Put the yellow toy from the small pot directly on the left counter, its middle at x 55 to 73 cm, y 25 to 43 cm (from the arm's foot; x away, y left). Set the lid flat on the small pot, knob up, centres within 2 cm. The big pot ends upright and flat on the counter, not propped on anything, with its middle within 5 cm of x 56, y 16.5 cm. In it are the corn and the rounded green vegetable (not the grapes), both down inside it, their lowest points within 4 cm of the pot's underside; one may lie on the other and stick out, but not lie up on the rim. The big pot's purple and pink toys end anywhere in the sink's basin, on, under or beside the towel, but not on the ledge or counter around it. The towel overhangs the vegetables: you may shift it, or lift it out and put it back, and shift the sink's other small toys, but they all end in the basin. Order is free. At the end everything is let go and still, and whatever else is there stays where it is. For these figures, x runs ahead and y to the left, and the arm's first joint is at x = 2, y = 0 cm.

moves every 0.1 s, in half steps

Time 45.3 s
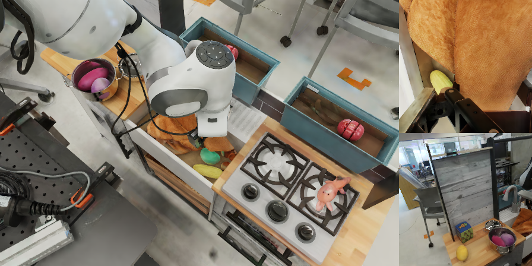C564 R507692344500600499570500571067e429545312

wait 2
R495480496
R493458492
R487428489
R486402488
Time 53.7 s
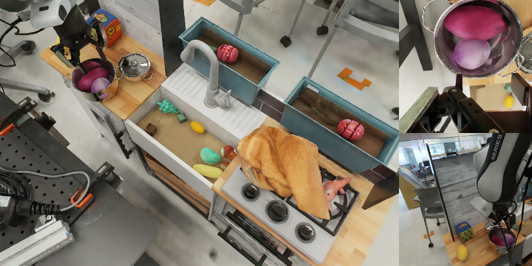C564 R428663383518597482568501573061e369516326

R491498491
R495498493
R496496494
R498496495
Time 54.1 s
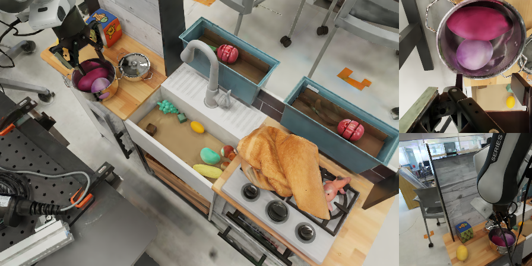C564 R427663383518597482568501573061e369516326

R497494496
R498494499
R497494501
R499496502
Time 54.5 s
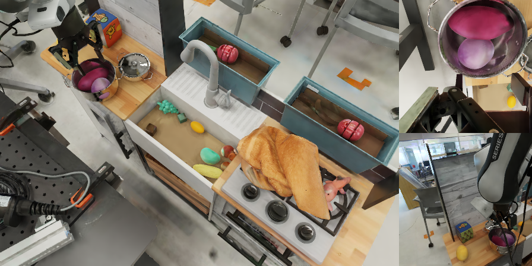C564 R427663382517597482568502573061e369515326

hold
hold
hold
hold
R504514511503506499500
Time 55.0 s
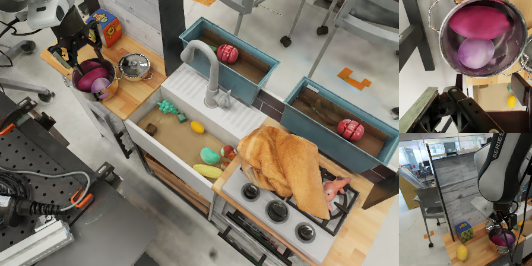C564 R427662382517597482569501573061e369515326

R506528521504512497500
R503548521506522496500
R504566520504530495500
R505584516504530495500
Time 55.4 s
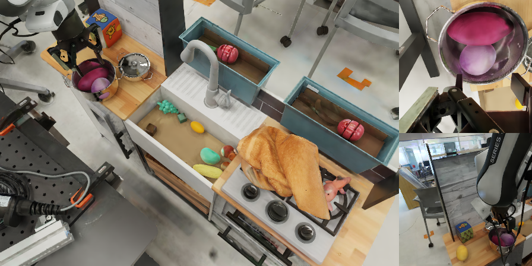C564 R426665382516597483575500566061e369516326

R508592515504528495500
R513576515503520495500
R516572512502514496500
R517564511502508496500
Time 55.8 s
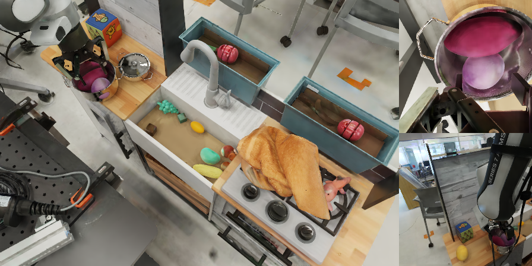C564 R425674382516597482582498557061e368523330

R516556512503506499500
R517552511
R515548510
R514544512
